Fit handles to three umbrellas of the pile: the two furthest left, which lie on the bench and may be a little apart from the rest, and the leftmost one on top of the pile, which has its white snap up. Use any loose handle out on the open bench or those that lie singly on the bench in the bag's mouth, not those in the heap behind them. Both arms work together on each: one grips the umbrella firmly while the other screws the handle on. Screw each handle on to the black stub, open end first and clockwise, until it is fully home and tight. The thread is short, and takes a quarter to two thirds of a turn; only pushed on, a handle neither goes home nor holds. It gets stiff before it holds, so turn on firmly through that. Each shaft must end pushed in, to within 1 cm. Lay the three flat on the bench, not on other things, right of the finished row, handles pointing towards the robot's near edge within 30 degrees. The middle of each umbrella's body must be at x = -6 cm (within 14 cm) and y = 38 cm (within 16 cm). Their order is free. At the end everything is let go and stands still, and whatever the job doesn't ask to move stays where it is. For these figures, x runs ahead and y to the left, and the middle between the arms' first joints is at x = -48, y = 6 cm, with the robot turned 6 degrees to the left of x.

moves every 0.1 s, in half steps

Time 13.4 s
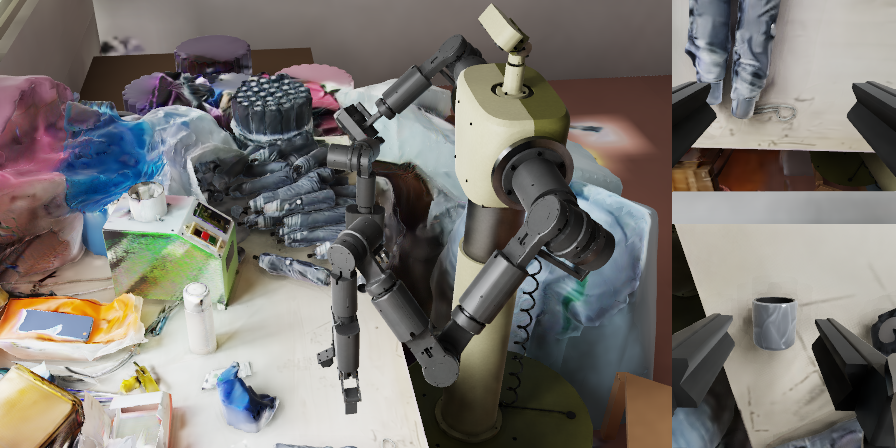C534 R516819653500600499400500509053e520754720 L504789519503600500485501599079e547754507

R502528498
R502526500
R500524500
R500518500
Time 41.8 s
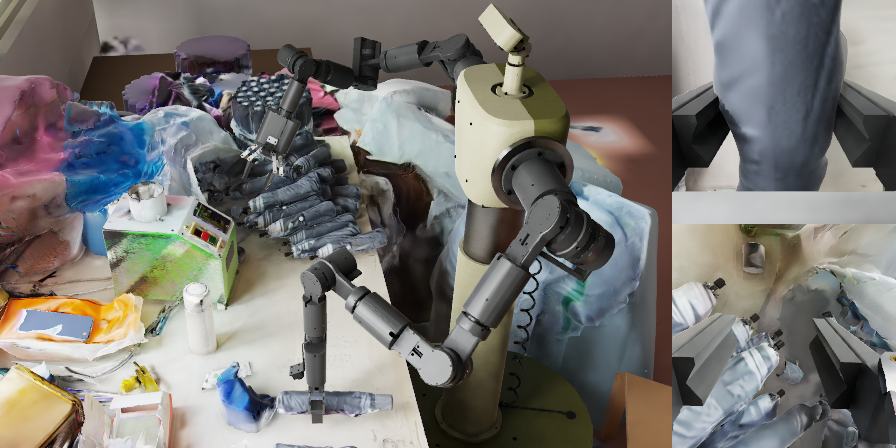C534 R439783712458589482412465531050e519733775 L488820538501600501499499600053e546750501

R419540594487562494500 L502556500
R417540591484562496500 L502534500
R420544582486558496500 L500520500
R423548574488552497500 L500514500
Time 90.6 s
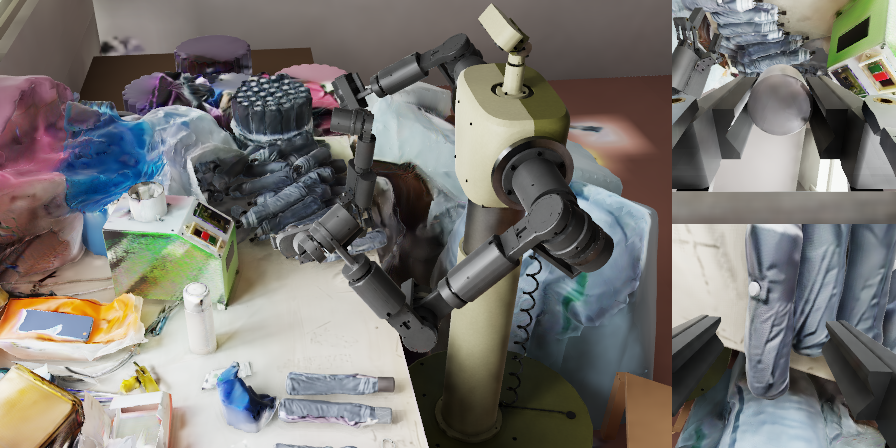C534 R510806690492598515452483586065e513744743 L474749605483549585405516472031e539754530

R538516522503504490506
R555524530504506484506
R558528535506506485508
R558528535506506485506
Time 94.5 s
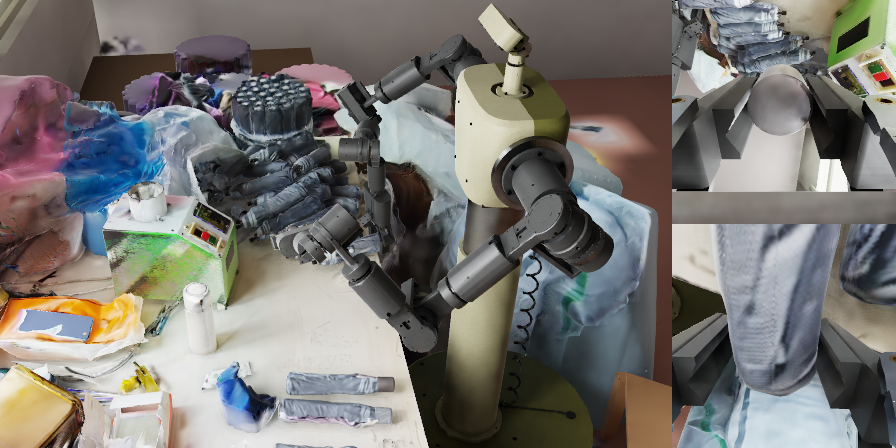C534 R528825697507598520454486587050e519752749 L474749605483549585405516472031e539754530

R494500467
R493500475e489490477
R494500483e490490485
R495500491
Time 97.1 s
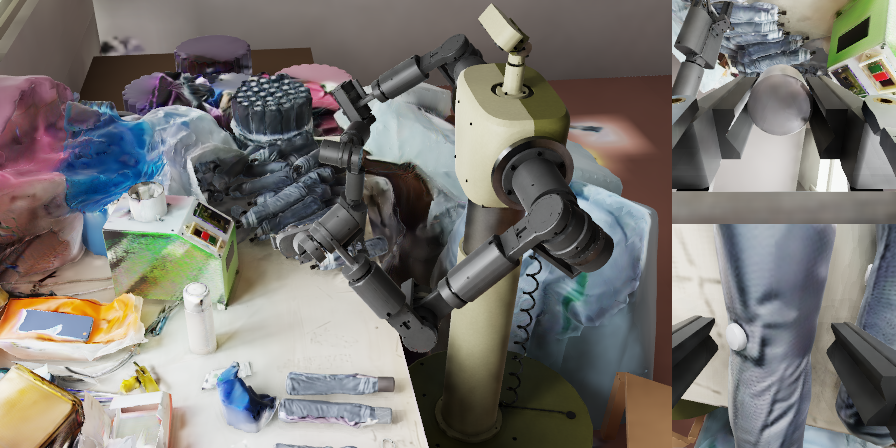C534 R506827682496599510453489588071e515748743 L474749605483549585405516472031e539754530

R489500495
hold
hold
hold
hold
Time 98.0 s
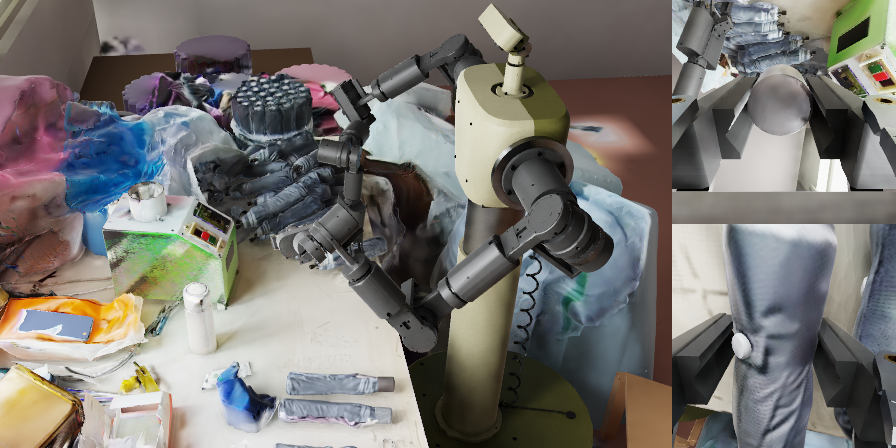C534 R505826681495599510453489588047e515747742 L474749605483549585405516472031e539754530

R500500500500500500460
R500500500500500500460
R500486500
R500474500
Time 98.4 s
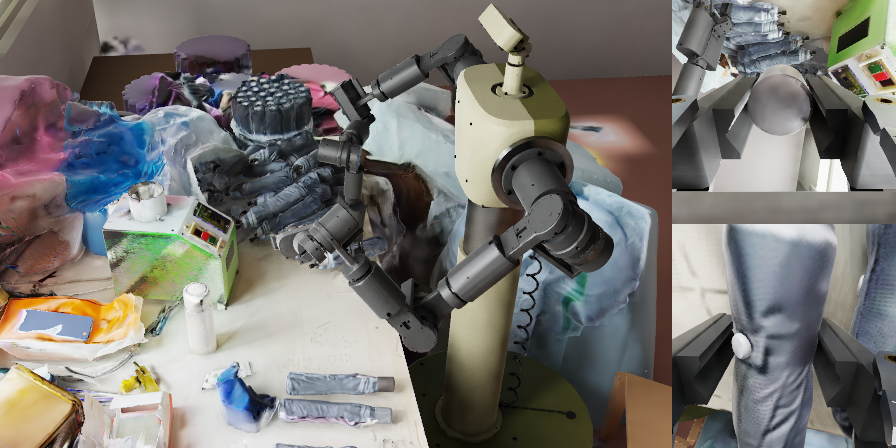C534 R505825681495599510453489588047e514746742 L474749605483549585405516472031e539754530

R500446502
R500422500
R482422482493486505490
R464428466489470511490
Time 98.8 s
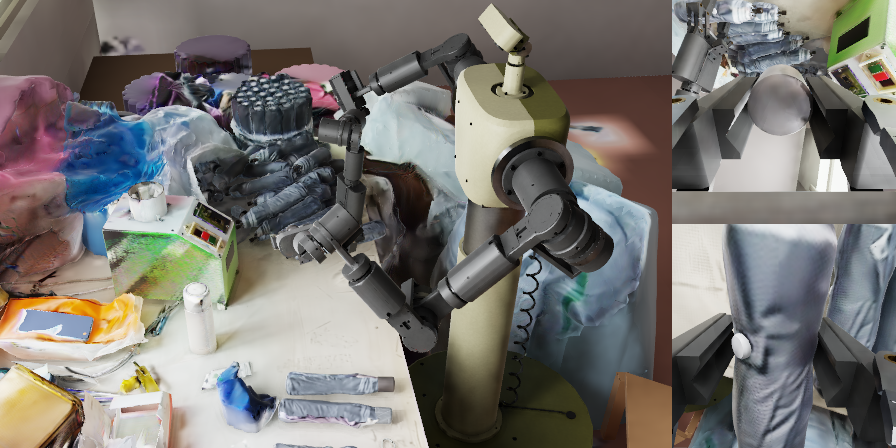C534 R503810679492599507446490584047e510740742 L474749605483549585405516472031e539754530

R444440447482452516490
R427450431478438520490
R424454427476438519490 L500502502498502500490
R426452427476438519490 L500502504e498498514
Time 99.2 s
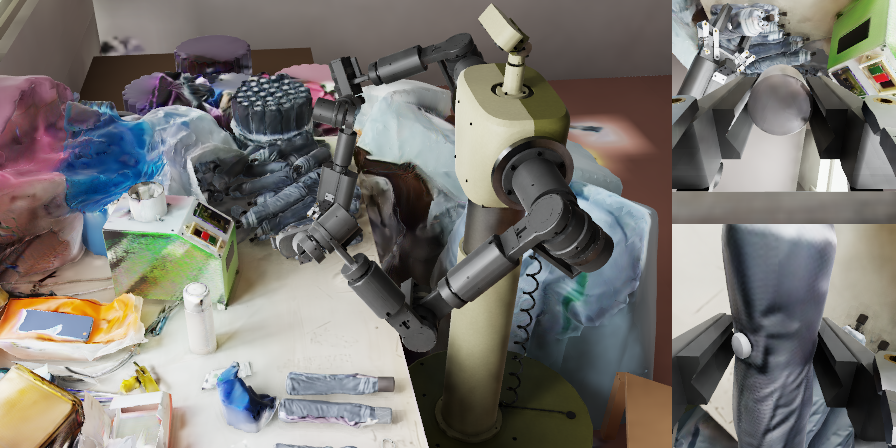C534 R488799663480597483414492551047e508733746 L475750605484550585405517472031e539754530

R426452427476438519490 L499502508e500504516
R424454427474438519490 L497506510
R430454428476440519490e505506513 L496508514
R434454428476444517490e501508492 L496510518
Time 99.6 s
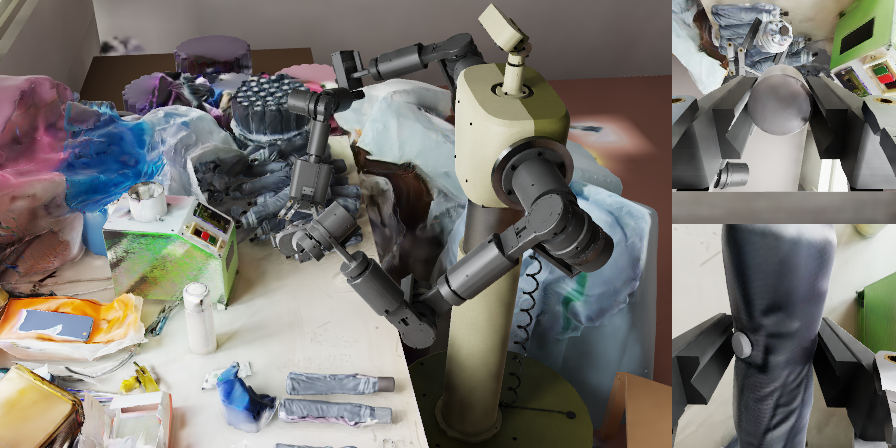C534 R472789648481588456402482506047e508731750 L474751608484550585405517473031e539754533

R459458433483464510490 L496510516
R485462440491484505490 L496508514
R499474456498492502490 L499506510
R503482472 L499504506
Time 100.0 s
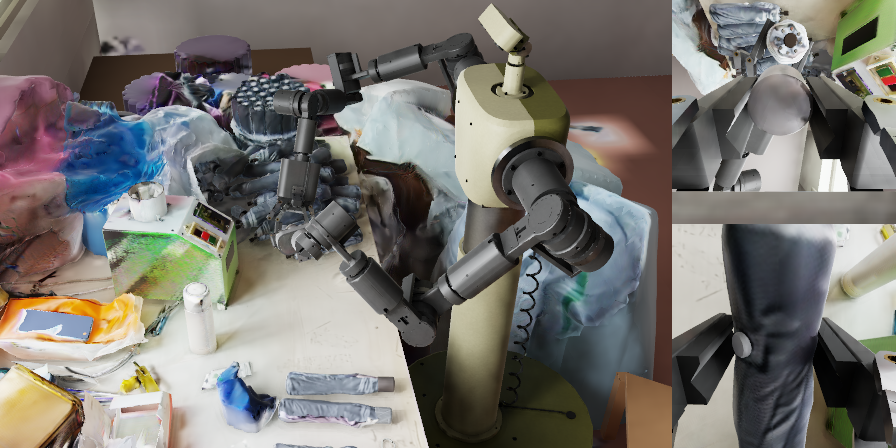C534 R469782637485585449402479495047e506730744 L474752610484550585405517473031e539755534

R504492486
hold
hold
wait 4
L500504498
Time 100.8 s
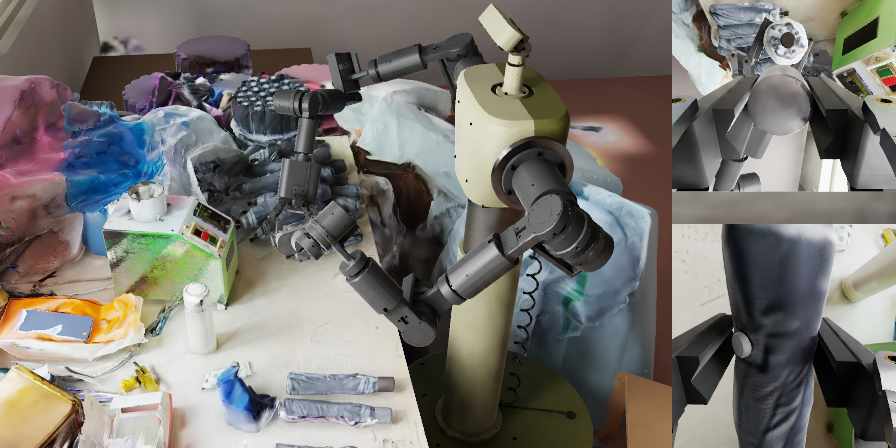C534 R469782636485585449402479495047e506730743 L474753610485550585405517473031e539755534

L500510496
L503522494
L503530492
L503534492502500500490
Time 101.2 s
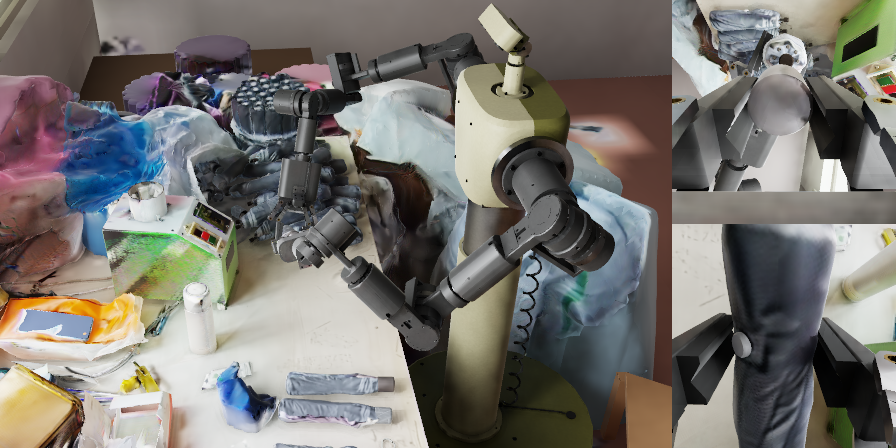C534 R469782636485585449402479495047e506730743 L474757609485550585405516473031e541757534

L503536494
L499528510
L495518524
L497516526e502502498
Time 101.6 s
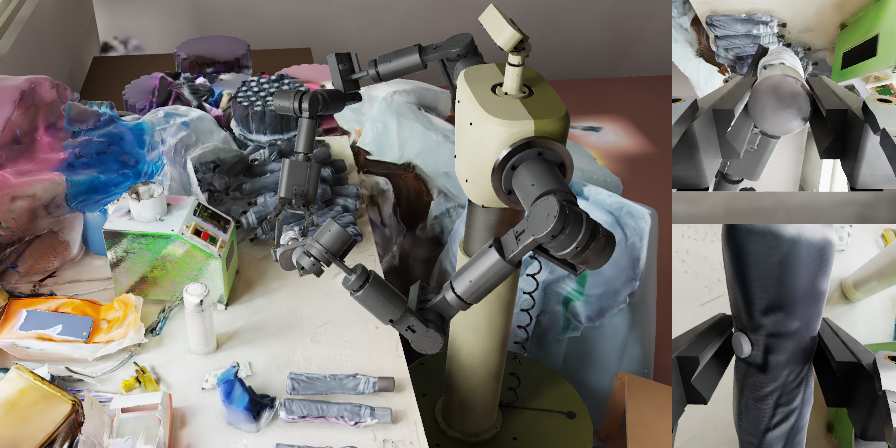C534 R469782636485585449402479495047e506730743 L474763612484549586405516473031e544760535

L497514526e501502494
L498512520
L496510516
L497506510
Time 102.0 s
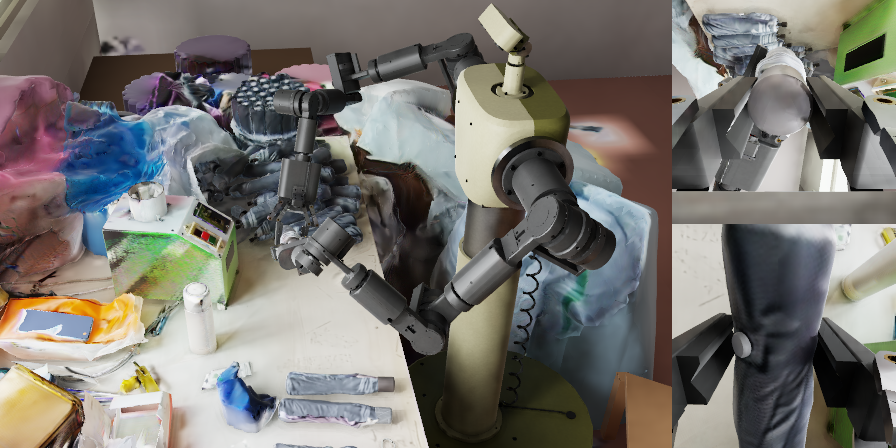C534 R469782636485585449402479495047e506730743 L473765616484549586405517473031e544760535

L499502506
hold
Le497498488
Le497498488
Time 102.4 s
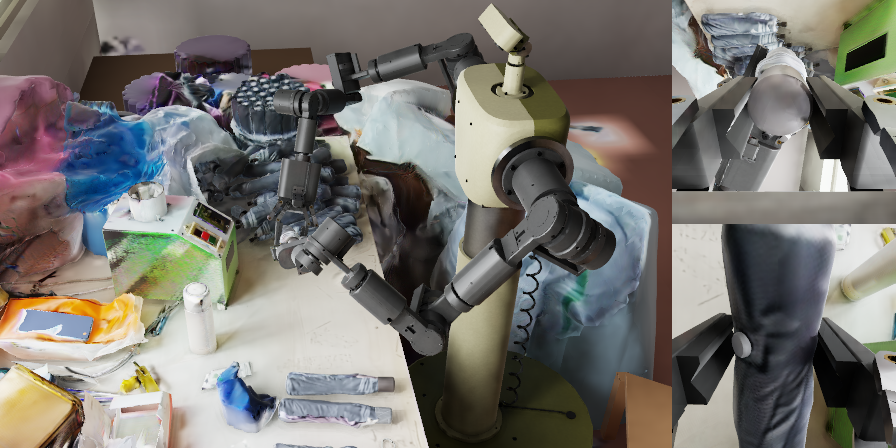C534 R469782636485585449402479495047e506730743 L473766616484550585405516473031e544760534

hold
hold
hold
L500502500
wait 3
L499502506
L499504506
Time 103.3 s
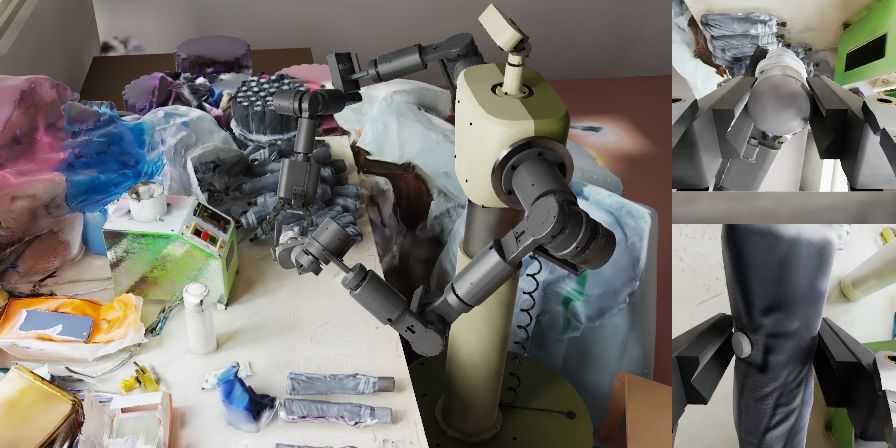C534 R469782636484585449402479495047e506730743 L473766617484550585405516473031e544760533

L498504502494524540490
L500502502487548579490
L500500502484550585490
L500500500484548585490
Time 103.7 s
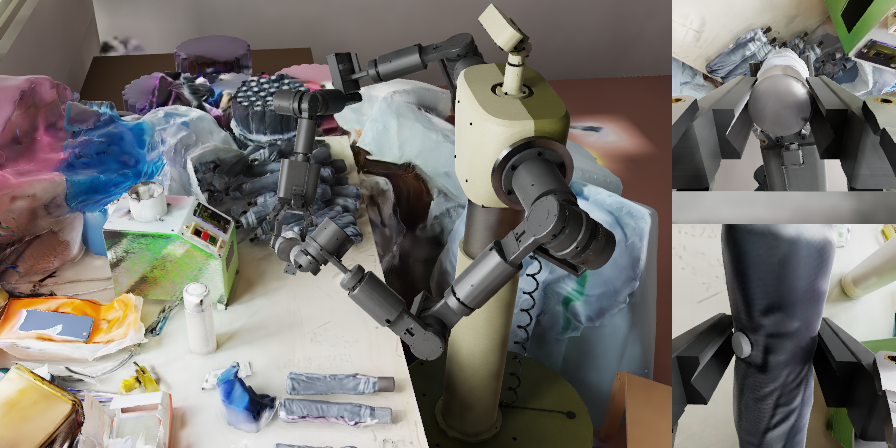C534 R468782637484585450402479495047e506730743 L472766617485549586409460507031e543759529

L500500498486550587490
L500502500486550585490
L500502500484548585490
L500500500484550587490
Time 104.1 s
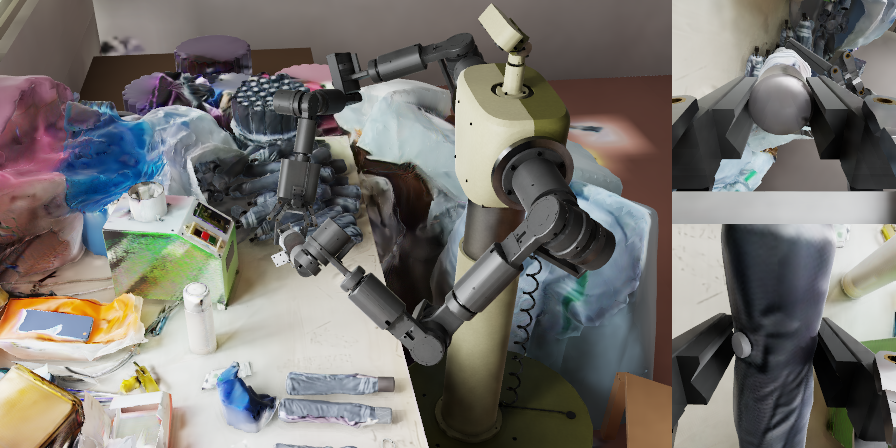C534 R468782637484585450402479495047e506730743 L472766617485549586465416542031e543758525

L500500500484550585490
L502500500486550585490
L500502502486550585490
L500502502484552591490
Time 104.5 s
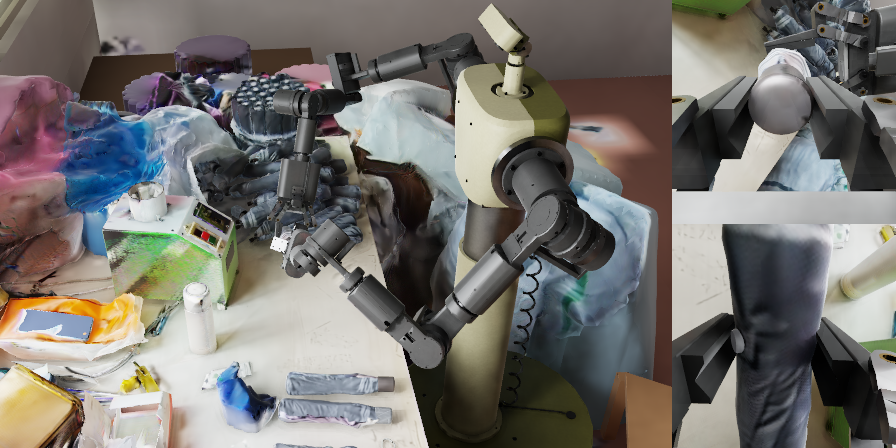C534 R468782636484585449402479495044e506730743 L472766618486549586540423550031e543756521

R500500500500500500460 L500500502484550589490
R500500500500500500460 L500500500500500500490
R500500500500500500460 L500500500500500500490
R498500500500500500460 L500500502495516528490
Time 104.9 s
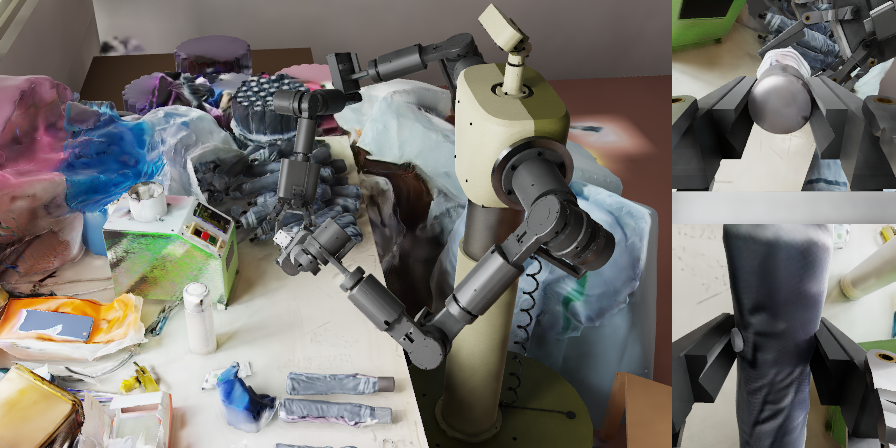C534 R468782636484585449402479495043e506729743 L472767618486550586563438547031e542756520

L500500500499504508490
hold
hold
L500500500496508514490
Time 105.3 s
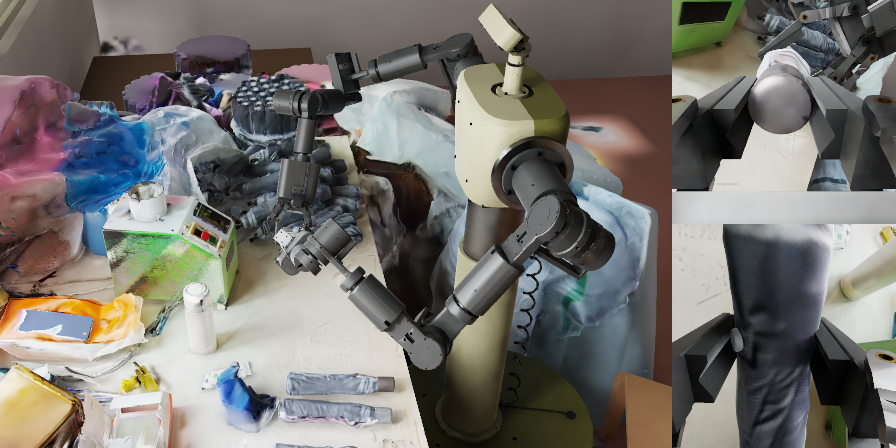C534 R468782636484585449402479495043e506729743 L472766618486550585566441546031e542756520

L500500502495516528490
L500500502494518532490
L500502500494520532490
L500502500494520532490
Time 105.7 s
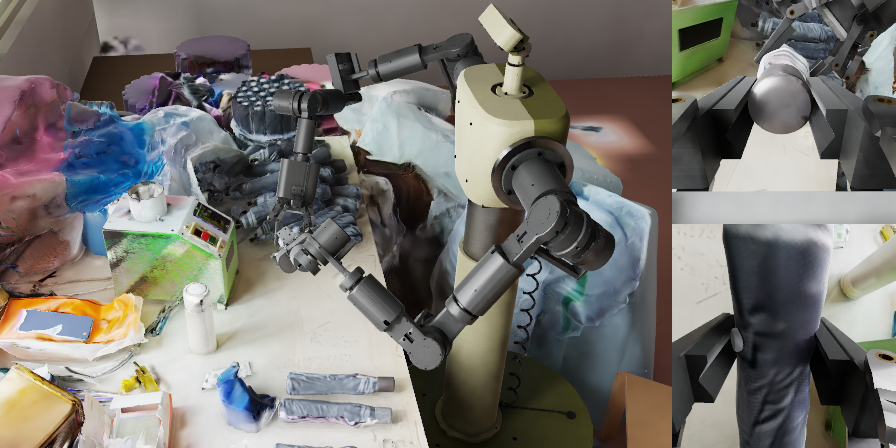C534 R468782637484585450402479495043e506729743 L472767618486550585582458538031e542755519

L502500500494518532490
L502500500494518532490
L500500502494518532490
L500500502494520534490
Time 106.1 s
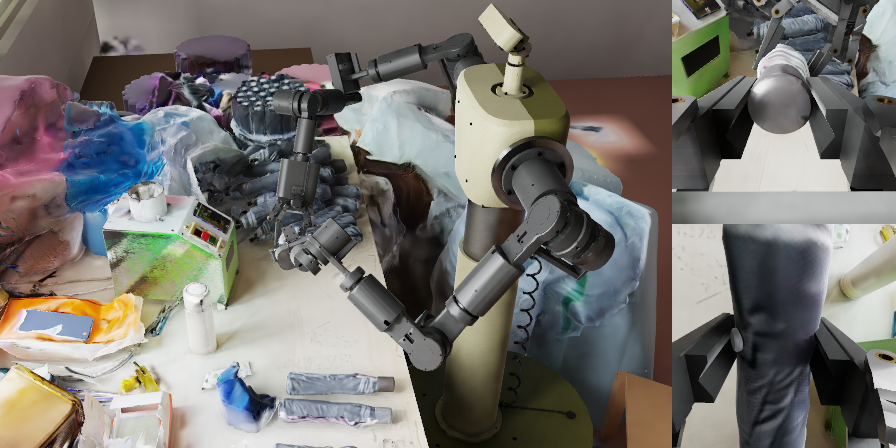C534 R468782637484585450402479495043e506729743 L472767618485550585593479529031e542755518

L500500500494520534490
L500500500494518532490
L500502500494518532490
L500502500494520532490
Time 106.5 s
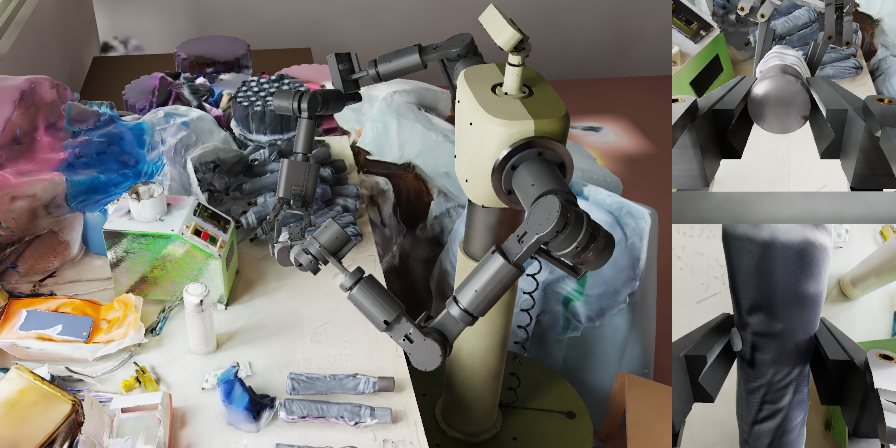C534 R468782637484585450402479495043e506729743 L472767618486550585599499517031e542754517

L500500500500500500490
L500500500500500500490
L500500500499504506490
hold
